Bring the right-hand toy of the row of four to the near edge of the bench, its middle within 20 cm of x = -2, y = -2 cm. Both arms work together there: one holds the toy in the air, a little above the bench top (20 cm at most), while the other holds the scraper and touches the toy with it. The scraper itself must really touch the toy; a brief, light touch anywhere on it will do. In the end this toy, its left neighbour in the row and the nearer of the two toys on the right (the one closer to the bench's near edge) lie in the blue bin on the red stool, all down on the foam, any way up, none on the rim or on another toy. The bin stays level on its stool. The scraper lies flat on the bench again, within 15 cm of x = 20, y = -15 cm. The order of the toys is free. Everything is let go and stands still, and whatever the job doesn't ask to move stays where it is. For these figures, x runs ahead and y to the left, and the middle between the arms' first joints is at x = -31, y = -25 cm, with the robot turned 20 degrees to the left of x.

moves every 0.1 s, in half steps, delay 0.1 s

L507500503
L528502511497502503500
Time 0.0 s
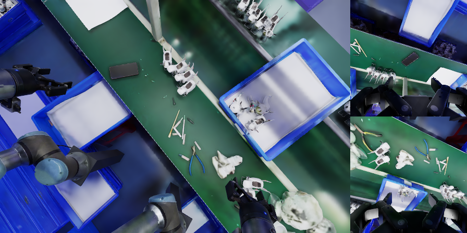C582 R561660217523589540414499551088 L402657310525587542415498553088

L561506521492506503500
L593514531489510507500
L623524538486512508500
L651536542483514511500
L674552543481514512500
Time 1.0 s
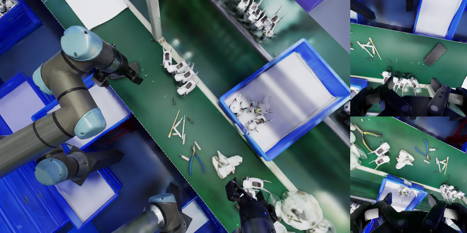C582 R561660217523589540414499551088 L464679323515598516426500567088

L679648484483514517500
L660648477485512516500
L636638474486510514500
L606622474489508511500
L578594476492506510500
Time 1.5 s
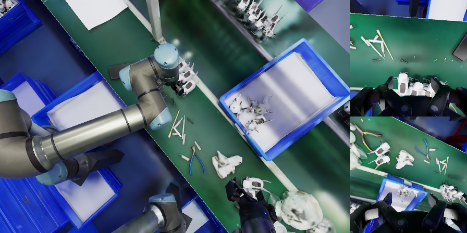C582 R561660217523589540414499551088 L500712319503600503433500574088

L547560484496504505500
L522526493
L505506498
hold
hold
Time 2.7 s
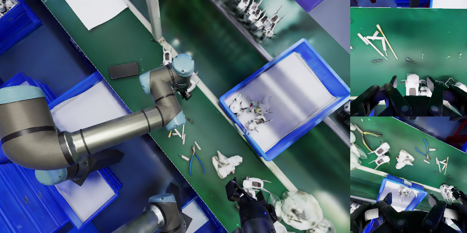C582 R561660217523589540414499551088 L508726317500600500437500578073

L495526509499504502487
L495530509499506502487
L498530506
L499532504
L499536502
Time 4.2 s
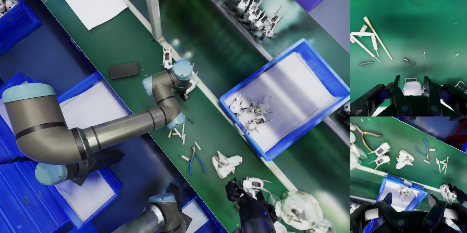C582 R561660217523589540414499551088 L508740319499600500440500580050

L499500502500498500460
L501500503500498500464
L499500502500500500464
L498500499500500500464
hold
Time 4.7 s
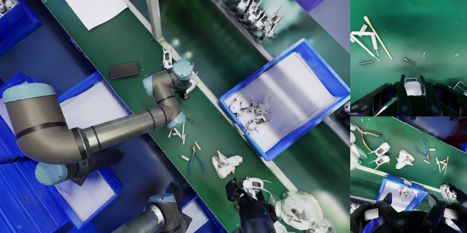C582 R561660217523589540414499551088 L508740319499600500440500580036

hold
hold
hold
L504496489
L510492480
L511490476
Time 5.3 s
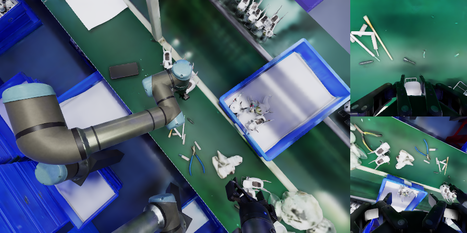C582 R561660217523589540414499551088 L509740319500600500439500580036

L505484487
L501478496
L501464498
L503454499
L493436489
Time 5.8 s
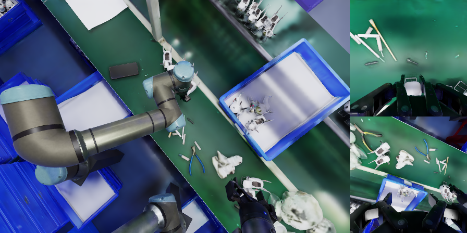C582 R561660217523589540414499551088 L509736316499600500439500580036

L483426477
L479434471
L480456473
L489480485
L497490492
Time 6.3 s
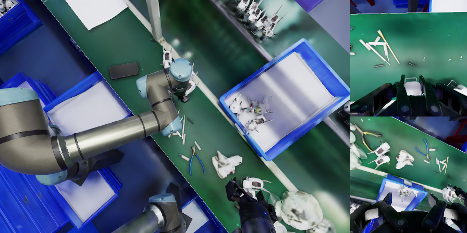C582 R561660217523589540414499551088 L506724312500600500439500580036

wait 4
L496496494
L483492478501502498490
L462490458501504496490
L441488435505508493490
L423490422507508492490
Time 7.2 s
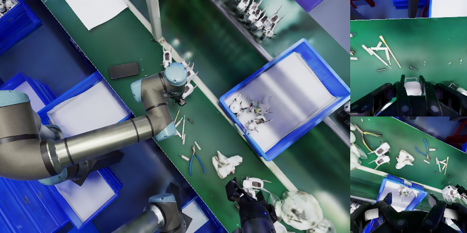C582 R561660217523589540414499551088 L501722307501600501441500581036

L405496413508510490490
L392504412508510490490
L385514414506510489490
L385520420506510489490
L391528431506508489490
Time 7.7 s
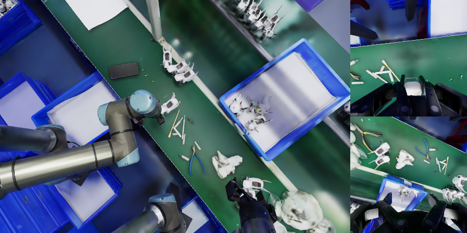C582 R561660217523589540414499551088 L479723287509599506447500585036

L404528444505508491490
L425526461505506493490
L454518476502504494490
L480510490
L494502498
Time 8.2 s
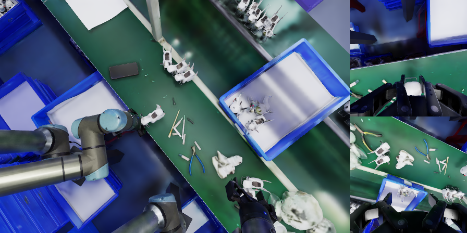C582 R561660217523589540414499551088 L461728277515599508451500587036

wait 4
R502506507498496499500
R503528525495488502500
R506560552490474505500
R501596582483462506500
R487626608479450505500
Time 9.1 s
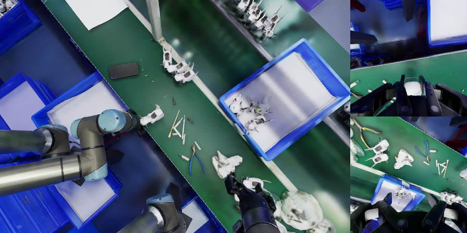C582 R562667223518591539409500542088 L461728277515598508451500587036

R461656631475442503500
R432682641473434503500
R397700643470430501500
R368710629468428499500
R343712609470430495500
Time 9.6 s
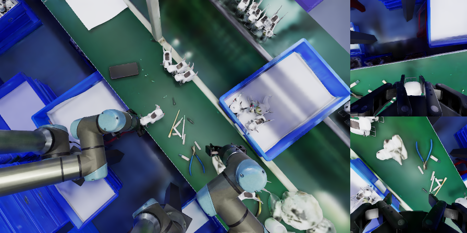C582 R549705252500597523400502494088 L461728277515598508451500587036

R333704580472434494500
R335686551475440493500
R353656526479448494500
R383620509485460494500
R427574500491474496500
